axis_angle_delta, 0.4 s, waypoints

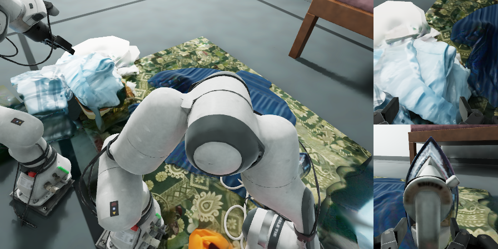R 315 -698 119, 96 -18 -19, -19 -98 0, 68. L 355 284 410, 49 1 -87, -1 -100 -2, 89. Camera -140 -482 881, 57 26 -78, 41 -91 0

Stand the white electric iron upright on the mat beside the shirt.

right position: 1.2 -0.3 -0.5; rotation: -0.86 0.45 0.24 0.3; gripper: 2.8
